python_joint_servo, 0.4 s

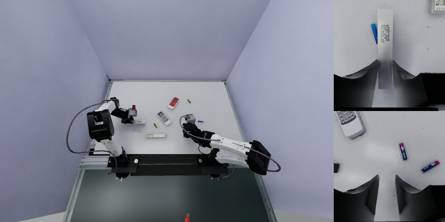R joints 55 59 26 -12 27 31, 201 -124 73, 73 26 -64, 26 -96 -9, 29. L joints 10 101 63 -61 43 104, 286 271 58, 2 -68 -73, -100 -2 0, 26. Camera -171 21 957, 52 -1 -85, -1 -100 1
right.servo_j([0.960, 1.029, 0.451, -0.214, 0.466, 0.540])
right.gripper.move(0.029)
left.servo_j([0.183, 1.755, 1.097, -1.062, 0.751, 1.809])
left.gripper.move(0.026)

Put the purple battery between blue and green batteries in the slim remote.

right.servo_j([0.938, 1.150, 0.620, -0.465, 0.714, 0.946])
right.gripper.move(0.028)
left.servo_j([0.183, 1.756, 1.097, -1.066, 0.752, 1.809])
left.gripper.move(0.000)
